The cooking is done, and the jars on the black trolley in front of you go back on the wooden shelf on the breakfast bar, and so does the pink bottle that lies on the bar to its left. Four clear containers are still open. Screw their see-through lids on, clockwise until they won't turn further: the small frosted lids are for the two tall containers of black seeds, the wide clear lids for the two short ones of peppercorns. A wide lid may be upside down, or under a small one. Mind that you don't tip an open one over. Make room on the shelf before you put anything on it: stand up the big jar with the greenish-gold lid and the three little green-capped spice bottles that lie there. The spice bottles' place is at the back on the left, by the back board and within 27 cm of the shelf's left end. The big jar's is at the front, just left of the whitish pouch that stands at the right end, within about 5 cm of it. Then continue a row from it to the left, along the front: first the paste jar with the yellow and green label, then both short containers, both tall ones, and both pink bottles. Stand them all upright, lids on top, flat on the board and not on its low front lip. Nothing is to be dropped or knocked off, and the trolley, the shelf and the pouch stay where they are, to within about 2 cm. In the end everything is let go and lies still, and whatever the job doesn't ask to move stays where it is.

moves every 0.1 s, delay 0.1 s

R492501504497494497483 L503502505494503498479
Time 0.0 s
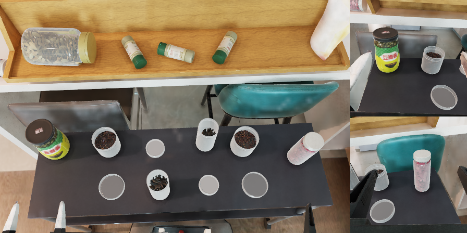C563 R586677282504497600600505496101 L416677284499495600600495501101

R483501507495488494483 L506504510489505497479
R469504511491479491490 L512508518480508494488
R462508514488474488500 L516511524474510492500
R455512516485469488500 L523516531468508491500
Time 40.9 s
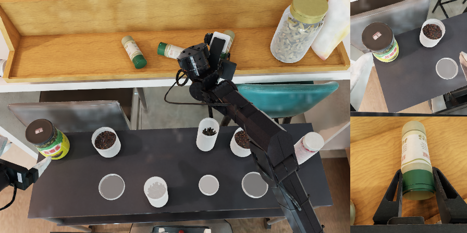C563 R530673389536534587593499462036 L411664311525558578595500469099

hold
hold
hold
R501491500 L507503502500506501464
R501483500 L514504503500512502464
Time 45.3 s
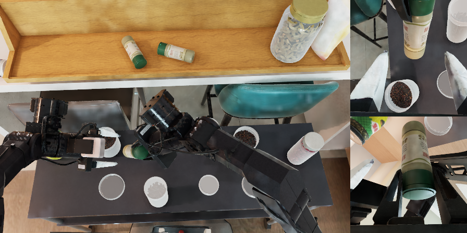C563 R471680315435576505560555442036 L461680317577561516494532406064

L520519503
L516515501
L512513501
L511512501
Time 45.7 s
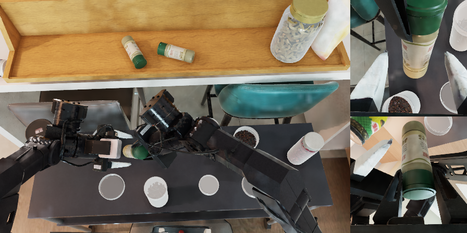C563 R471680315435576505560555442036 L468686318578561515493532406064

L506508500500500500460
L502505500500500500460
L499502500500500500460
L499501500500500500465
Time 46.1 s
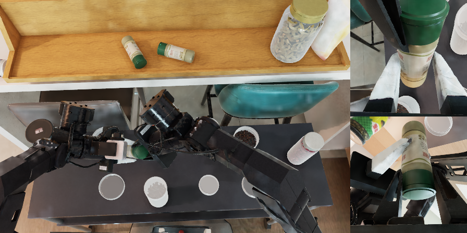C563 R471680315435576505559555442036 L470688318578561515493532405036

L500501500500500500465
L500501500500500500465
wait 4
R499500500500499500517
R499500499500499500517
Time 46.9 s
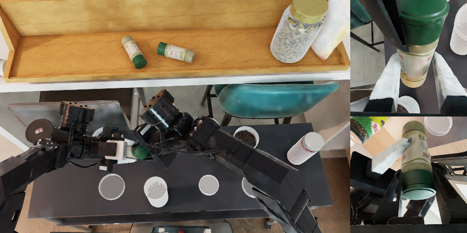C563 R471680315435576505560555442037 L470688318578561515493532405036

R499500500501500500514
R501503502
R501502501
R501502501
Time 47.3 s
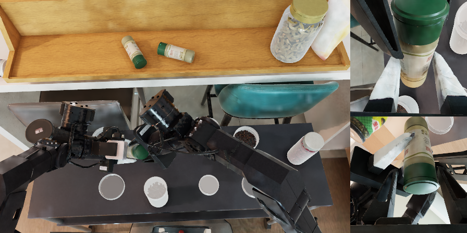C563 R471680315434575505560556442051 L470689318577562514493531405036

hold
R507493501
R514485500
R523478500506497499500
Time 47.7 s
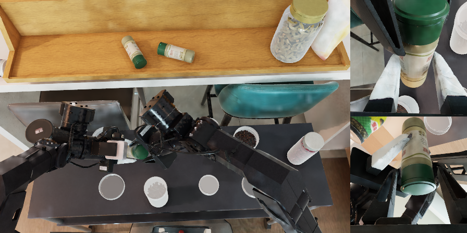C563 R472679314435576505560555442051 L470689318577562514493531405036

R529474503513495500500
R543477506521492497500
R554482507527488494500
R561485508528489492500 L496494510501496498490
